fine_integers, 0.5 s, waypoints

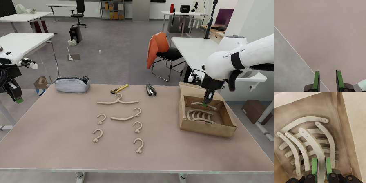R 467 -374 98, 1 1 -100, 89 -46 0, 11. L 374 506 182, 0 0 -100, -51 -86 0, 29. Camera -75 4 577, 80 -2 -60, 0 -100 3
46723,-37372,9816,-26791,-16368,-170,1115,37430,50559,18241,-30296,8242,40,2902

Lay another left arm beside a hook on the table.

43147,-27042,13483,-30378,-7954,-29,0,37437,50573,18240,-30286,8253,45,2870
